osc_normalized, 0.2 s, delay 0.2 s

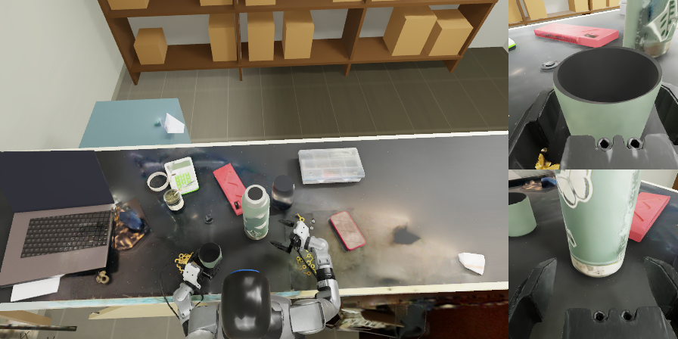R 327 -90 74, 46 88 -13, 89 -46 -1, 84. L 253 163 47, 87 -50 -3, -50 -87 0, 82. Camera -128 -16 1148, 57 0 -82, -3 -100 -2

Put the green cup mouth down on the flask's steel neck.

[0.039, 0.073, -0.011, 0.000, 0.000, 0.000, -1.00, 0.020, 0.005, 0.146, 0.129, -0.074, 0.020, 0.02]
